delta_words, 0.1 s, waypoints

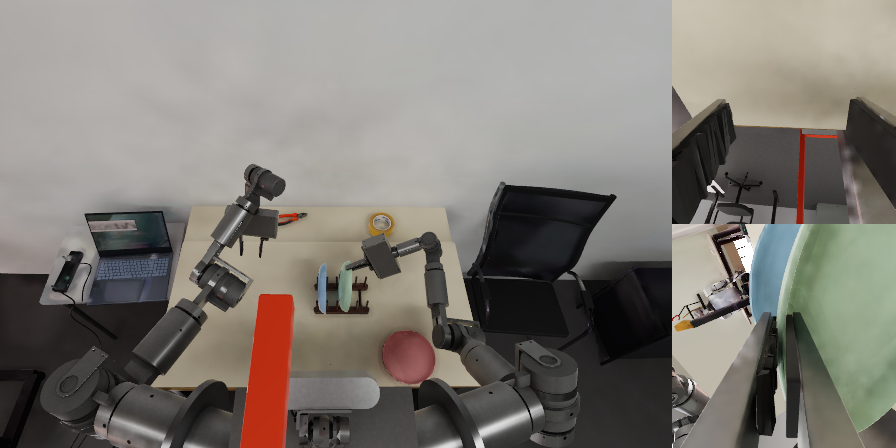R 80 1270 658, -90 41 -16, 44 85 -29, 4. L -259 1172 664, -12 92 -38, 99 11 -4, 56. Camera 1478, 2 83 56, 100 -2 0

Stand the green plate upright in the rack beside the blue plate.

R left 2 down 4 tipaway 0 close 4 L right 0 tipaway 0 close 1
